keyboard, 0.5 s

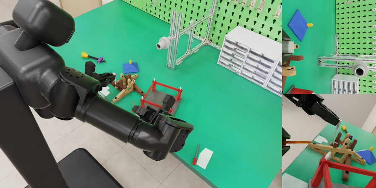R -19 954 806, -59 37 72, 55 83 3, 11. L -154 934 1030, 70 22 68, 69 1 -72, 19. Camera 1057, 1 72 69, 100 -1 0

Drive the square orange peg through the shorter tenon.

R> a72 r14 w59 k13 e1 j8 x11 L> x19
